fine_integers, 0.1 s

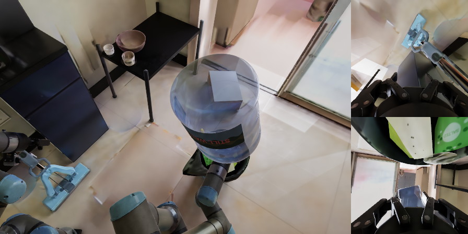R 450 -511 394, 91 -41 -11, 40 91 -9, 68. L 377 369 422, 45 1 -89, -2 100 0, 88. Camera -17 -273 1278, 55 3 -83, 5 -100 0
44998,-51091,39446,2814,16681,-3839,6847,37669,36873,42178,-309,26749,114,8751

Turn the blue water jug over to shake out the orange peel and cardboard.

45077,-50993,39326,2917,16702,-3728,2599,37670,36875,42180,-310,26749,115,8755
